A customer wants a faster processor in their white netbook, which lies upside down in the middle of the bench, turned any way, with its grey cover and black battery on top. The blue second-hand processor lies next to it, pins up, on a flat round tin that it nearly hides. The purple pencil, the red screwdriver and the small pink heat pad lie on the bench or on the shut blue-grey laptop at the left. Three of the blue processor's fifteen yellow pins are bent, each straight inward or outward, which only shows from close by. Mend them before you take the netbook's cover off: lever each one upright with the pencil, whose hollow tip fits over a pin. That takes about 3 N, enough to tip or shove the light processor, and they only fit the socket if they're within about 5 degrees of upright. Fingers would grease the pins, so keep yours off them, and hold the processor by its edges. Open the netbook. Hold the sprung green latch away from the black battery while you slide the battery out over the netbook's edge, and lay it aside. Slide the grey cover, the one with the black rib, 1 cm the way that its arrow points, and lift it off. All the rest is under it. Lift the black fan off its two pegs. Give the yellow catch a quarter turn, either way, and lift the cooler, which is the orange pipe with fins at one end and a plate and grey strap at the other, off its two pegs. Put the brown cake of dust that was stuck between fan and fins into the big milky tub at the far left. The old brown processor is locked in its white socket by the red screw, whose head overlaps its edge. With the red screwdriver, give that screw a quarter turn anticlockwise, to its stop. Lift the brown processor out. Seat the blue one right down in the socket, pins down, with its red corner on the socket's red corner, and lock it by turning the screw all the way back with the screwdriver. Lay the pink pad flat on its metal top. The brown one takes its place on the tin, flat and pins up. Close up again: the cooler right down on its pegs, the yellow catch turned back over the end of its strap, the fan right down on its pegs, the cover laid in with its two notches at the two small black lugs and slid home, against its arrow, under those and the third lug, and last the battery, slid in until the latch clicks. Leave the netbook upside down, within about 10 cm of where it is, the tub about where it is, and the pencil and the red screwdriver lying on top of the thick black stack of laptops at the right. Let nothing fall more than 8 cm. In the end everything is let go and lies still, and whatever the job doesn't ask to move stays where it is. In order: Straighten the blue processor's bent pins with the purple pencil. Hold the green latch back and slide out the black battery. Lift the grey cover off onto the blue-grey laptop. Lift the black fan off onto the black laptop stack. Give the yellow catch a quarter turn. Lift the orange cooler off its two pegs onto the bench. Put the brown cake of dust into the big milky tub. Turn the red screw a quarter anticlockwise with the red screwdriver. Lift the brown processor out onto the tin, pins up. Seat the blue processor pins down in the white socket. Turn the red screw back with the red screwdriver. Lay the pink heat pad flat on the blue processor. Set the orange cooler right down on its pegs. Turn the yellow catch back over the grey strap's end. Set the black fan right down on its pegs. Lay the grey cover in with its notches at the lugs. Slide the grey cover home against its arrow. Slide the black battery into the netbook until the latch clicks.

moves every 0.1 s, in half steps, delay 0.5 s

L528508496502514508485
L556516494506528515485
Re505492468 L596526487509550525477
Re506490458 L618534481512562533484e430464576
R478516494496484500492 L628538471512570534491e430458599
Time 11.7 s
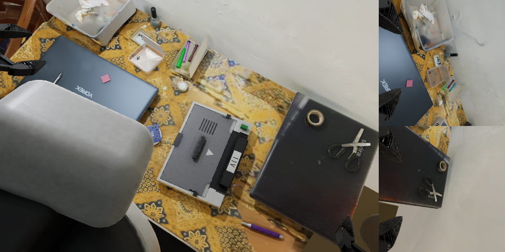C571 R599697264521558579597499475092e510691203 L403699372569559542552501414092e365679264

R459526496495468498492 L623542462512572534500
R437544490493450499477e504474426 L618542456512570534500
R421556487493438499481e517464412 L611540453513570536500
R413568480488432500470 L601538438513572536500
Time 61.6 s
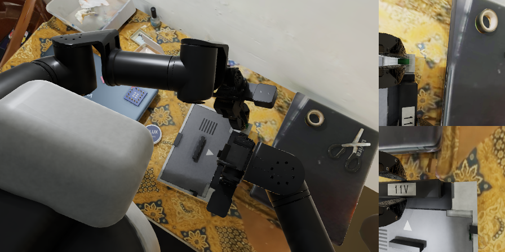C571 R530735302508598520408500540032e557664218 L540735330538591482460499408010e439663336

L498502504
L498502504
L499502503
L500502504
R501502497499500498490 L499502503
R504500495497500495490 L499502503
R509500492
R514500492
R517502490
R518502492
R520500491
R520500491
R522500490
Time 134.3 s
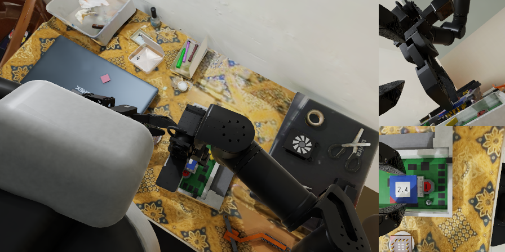C571 R499735304499600499408499540051e556657244 L489701315592475470537579549067e365662330

R507500501
R507500501
R507500501
R507500501
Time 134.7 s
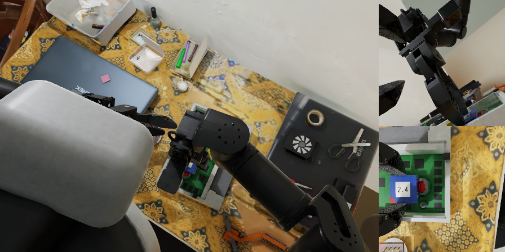C571 R498739303498600498408499540051e555658245 L489701315592475470537579549067e365662330

R507500501
R505500502
hold
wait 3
R504502500500502500490
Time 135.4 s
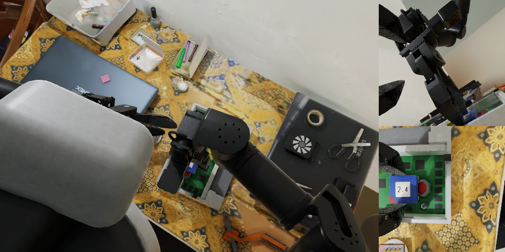C571 R499739303499600498408500540051e555658245 L489701315592475470537579549067e365662330

R504506500
R503508501
R499508498
R498508497
R496508498
R496510498
R498514497
R498516497
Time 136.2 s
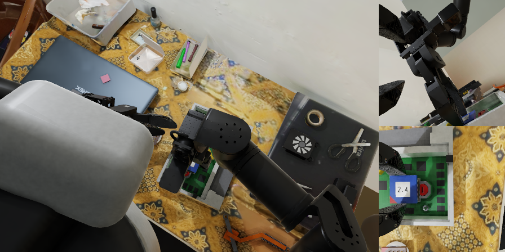C571 R500740304499600499409500541051e556658245 L489701315592475470537579549067e365662330

R498518497e503496501
R497520495e503498501
R497522495
R497520495
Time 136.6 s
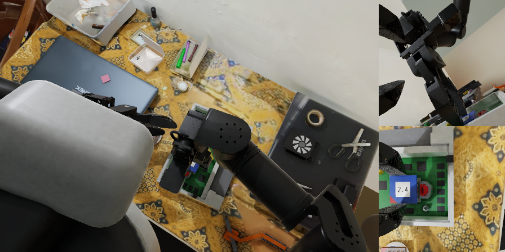C571 R500740304499600499408500540051e556658245 L489701315592475470537579549067e365662330

R497520495
R497520495
R497520495
R497518495
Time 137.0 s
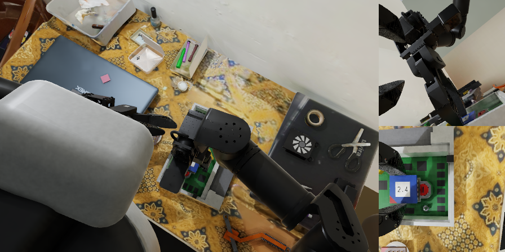C571 R500740304499600499408500540051e556657245 L489701315592475470537579549067e365662330

R497518495
R497518495
R497518495
R497518495
R497518495
R497518495
R497518495
R497518495
R497506495501502502490
R497494495
R496484493
R494474494
R497490502
R498510504
R498514501
R495506496
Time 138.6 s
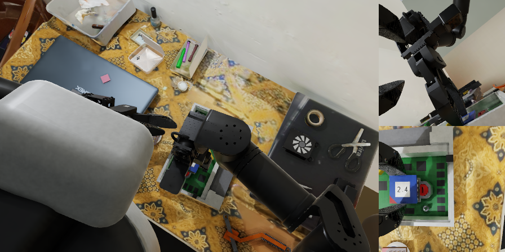C571 R500740303499600499409499541051e557657244 L489701315592475470537579549067e365662330

R496502498
R496502498
R496502498
R496502498
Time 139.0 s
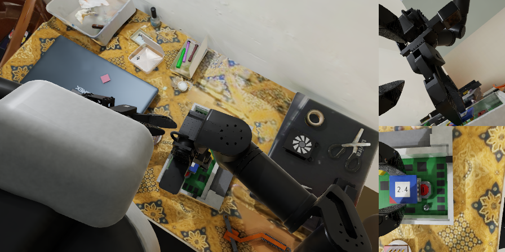C571 R500739303499600500409499541051e557656244 L489701315592475470537579549067e365662330

R496502498
hold
hold
hold
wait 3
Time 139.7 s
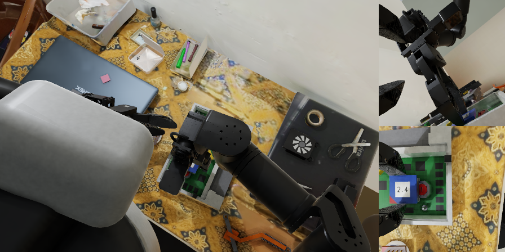C571 R499740303498600499409499541051e556657244 L489701315592475470537579549067e365662330

R498502501498498501490
R498506501
R501506502
R502506503
R501506502
R500506500
R500506500
R500506500
R500506500
